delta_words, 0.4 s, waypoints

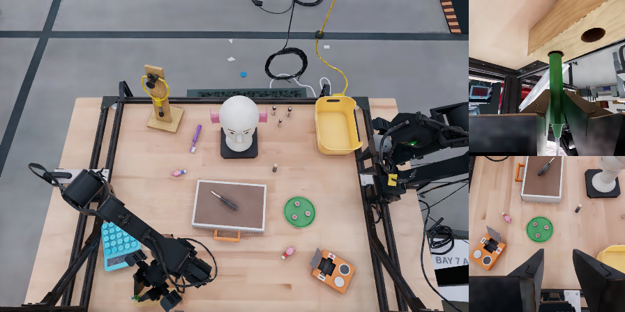R 307 741 301, -54 84 0, 2 1 100, 30. L -269 945 5, -58 59 -56, 70 1 -71, 13. Camera 1031, -1 91 40, 100 1 0

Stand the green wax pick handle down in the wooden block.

R right 0 tipaway 0 close 1 L left 1 down 9 tipaway 0 close 13
